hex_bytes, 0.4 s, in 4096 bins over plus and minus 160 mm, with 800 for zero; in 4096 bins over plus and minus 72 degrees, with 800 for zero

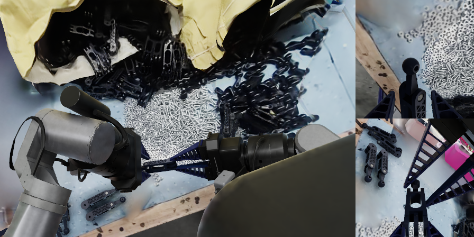R -4 867 183, -95 31 -7, -27 -67 70, 20. L -67 878 179, 31 95 2, -6 0 100, 35. Camera 998, 0 95 31, 100 0 0

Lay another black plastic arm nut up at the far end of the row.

7FF7F77F98017FE331EB47FF8067FB800800800A95
